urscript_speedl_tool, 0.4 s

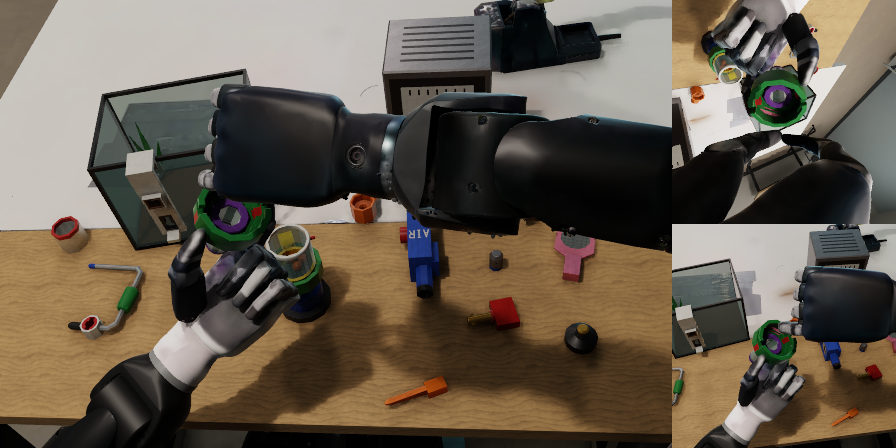R -137 395 384, -50 74 46, -86 -48 -17, 0, tips -19 84 178, -21 115 185, -26 87 129, -44 91 126, -64 96 121. L -155 444 386, 16 -98 14, 69 21 69, 61, tips 9 84 159, 9 169 163, 19 114 109, 37 109 105, 54 114 103. Camera 710, -11 76 64, 99 14 0

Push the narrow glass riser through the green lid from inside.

speedl(in_tool([0.016, -0.002, 0.052, 0.01, 0.00, 0.00]), a=5) # right
rq_move(255) # right
set_thumb([0.000, 0.000, 0.000]) # right
set_index([0.000, 0.000, 0.000]) # right
set_middle([0.000, 0.000, 0.000]) # right
set_ring([0.000, 0.000, 0.000]) # right
set_little([0.000, 0.000, 0.000]) # right
speedl(in_tool([0.000, 0.000, 0.000, 0.00, 0.00, 0.00]), a=5) # left
rq_move(201) # left
set_thumb([0.000, 0.000, 0.000]) # left
set_index([0.000, 0.000, 0.000]) # left
set_middle([0.000, 0.000, 0.000]) # left
set_ring([0.000, 0.000, 0.000]) # left
set_little([0.000, 0.000, 0.000]) # left
